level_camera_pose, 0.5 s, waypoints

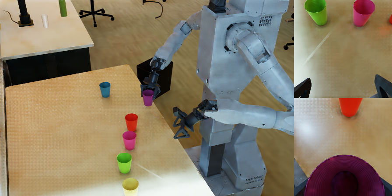R 6 1203 1773, -27 71 -65, -92 0 38, 74. L 145 1112 1328, -69 72 4, 4 -1 100, 89. Base. Head 0 55. Camera 1306, 0 56 83, 100 0 0
R502801693473571435408500538074 L536778582431572504504499600089 B500500500 E500500

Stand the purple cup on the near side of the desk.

R461801691475572435408502538069
